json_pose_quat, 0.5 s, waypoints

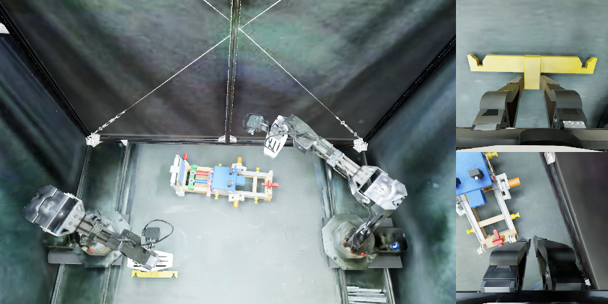R 309 -153 213, 15 14 -98, 92 -39 9, 2. L -97 261 12, 0 0 -100, -2 100 0, 22. Camera -215 28 1236, 44 -2 -90, 1 -100 3
{"right": {"position": [0.309, -0.153, 0.213], "rotation": [0.016, -0.829, -0.550, -0.102], "gripper": 0.002}, "left": {"position": [-0.097, 0.261, 0.012], "rotation": [0.001, -0.010, 1.000, 0.000], "gripper": 0.022}}

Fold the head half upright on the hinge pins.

{"left": {"position": [-0.096, 0.261, 0.027], "gripper": 0.009}}
